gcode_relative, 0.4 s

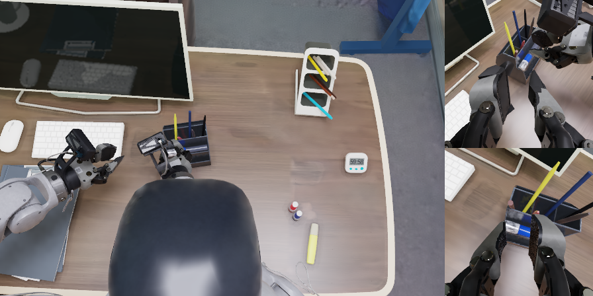R 456 107 208, 81 28 -52, 43 -88 19, 25. L 395 224 305, 62 -69 -37, -75 -66 -1, 15. Camera 52 -50 1263, 36 1 -93, 3 -100 0

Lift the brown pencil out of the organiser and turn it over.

T1 G91 G1 X6.2 Y4.4 Z-5.5 A0.5 B0.4 C-0.5 S25.2
T2 G91 G1 X0.0 Y-0.2 Z-0.6 A-0.1 B-0.1 C0.1 S15.8
